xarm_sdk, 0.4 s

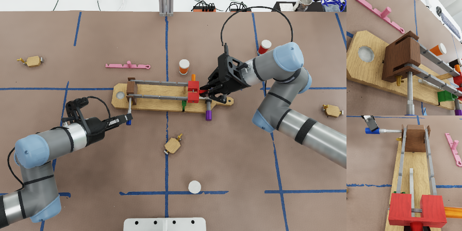R 538 -140 84, 5 65 -76, 100 -3 3, 18. L 440 133 85, 50 -62 -61, -1 -70 71, 16. Camera 173 -11 813, 35 -2 -94, -2 -100 2
right.set_servo_cartesian([537.8, -139.8, 84.0, 177.4, -40.8, 90.0])
right.set_gripper_position(179)
left.set_servo_cartesian([439.7, 133.4, 84.7, 130.4, -21.0, 21.8])
left.set_gripper_position(154)

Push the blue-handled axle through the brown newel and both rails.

right.set_servo_cartesian([535.7, -137.8, 84.2, 177.6, -40.9, 90.1])
right.set_gripper_position(0)
left.set_servo_cartesian([431.7, 133.6, 84.7, 130.4, -21.1, 21.9])
left.set_gripper_position(2)
